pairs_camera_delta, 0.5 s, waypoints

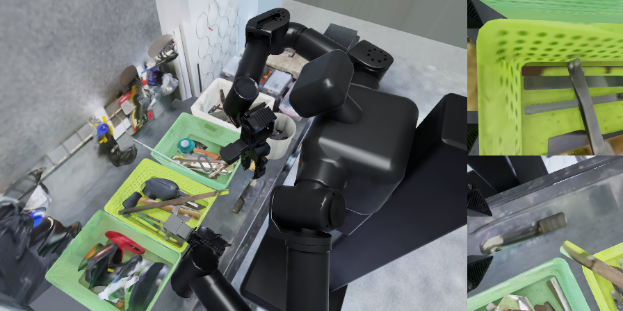R 64 57 985, -2 60 80, -64 -62 45, 44. L -133 332 966, -25 41 88, 50 -72 48, 97. Camera 998, 0 -55 -83

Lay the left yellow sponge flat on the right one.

R: position x=+50 y=-116 z=+23 rotation rx=-1.1 ry=+20.7 rz=+30.0 grip=+34 | L: position x=+0 y=+1 z=+1 rotation rx=+0.1 ry=+0.0 rz=-0.3 grip=-63
